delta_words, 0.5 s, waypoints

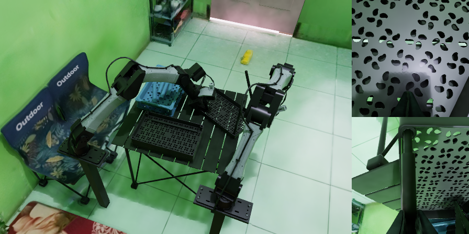R 355 929 903, -35 88 31, -70 -3 -71, 11. L 146 1010 946, 59 79 -16, -26 0 -96, 0. Camera 1034, 0 75 66, 100 0 0

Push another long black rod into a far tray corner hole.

R right 13 down 5 near 17 tipaway 13 ccw 1 tipleft 12 close 11 L left 5 down 8 near 2 tipleft 2
